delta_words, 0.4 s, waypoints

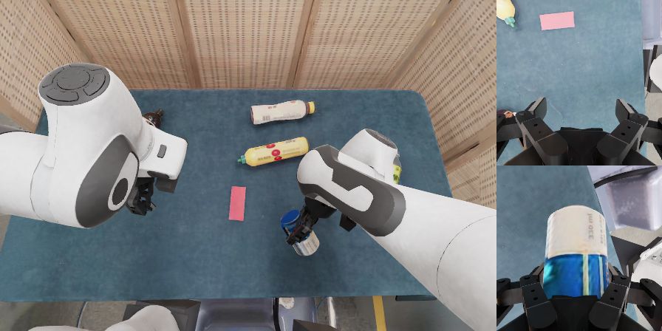R 137 754 122, -40 82 -41, -40 -56 -73, 63. L -180 575 186, -1 100 -2, -18 -3 -98, 85. Camera 888, 2 93 38, 100 -2 0

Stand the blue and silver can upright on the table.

R left 80 up 4 near 10 tipaway 17 ccw 15 tipleft 25 close 40
